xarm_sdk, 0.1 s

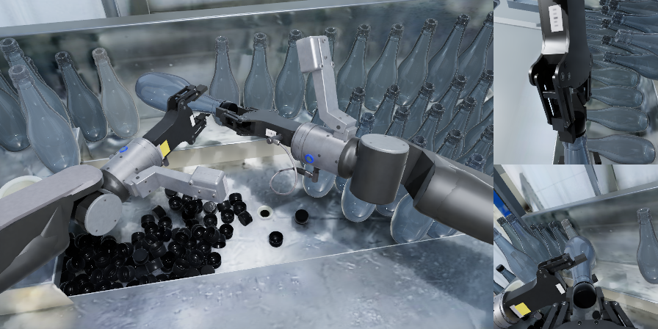R 587 -28 299, 73 65 -22, 53 -74 -42, 28. L 639 14 282, 75 -66 -2, -13 -11 -99, 36. Camera 107 26 746, 63 -11 -77, -16 -99 0
right.set_servo_cartesian([587.5, -28.2, 298.7, -117.6, -61.5, -23.7])
right.set_gripper_position(338)
left.set_servo_cartesian([638.9, 13.7, 282.2, -91.4, -9.6, -131.2])
left.set_gripper_position(438)

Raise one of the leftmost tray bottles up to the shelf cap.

right.set_servo_cartesian([588.0, -28.4, 295.4, -106.7, -40.5, -37.4])
right.set_gripper_position(243)
left.set_servo_cartesian([636.9, 11.5, 282.2, -91.4, -9.6, -131.6])
left.set_gripper_position(0)
